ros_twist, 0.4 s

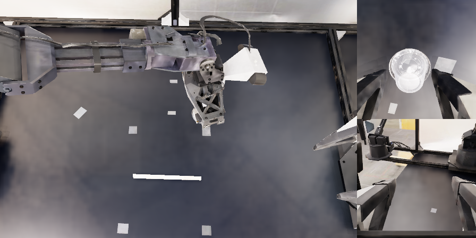R -67 -218 311, -28 96 1, 96 28 0, 58. L 158 -77 34, 3 -7 -100, -96 -28 0, 47. Camera -196 -31 697, 44 1 -90, 3 -100 0

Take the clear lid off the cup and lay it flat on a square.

right_twist: {linear: {x: 0.000, y: 0.000, z: 0.000}, angular: {x: 0.00, y: 0.00, z: 0.00}}
right_gripper: {position: 0.058}
left_twist: {linear: {x: -0.002, y: -0.001, z: -0.002}, angular: {x: 0.00, y: 0.02, z: 0.00}}
left_gripper: {position: 0.039}
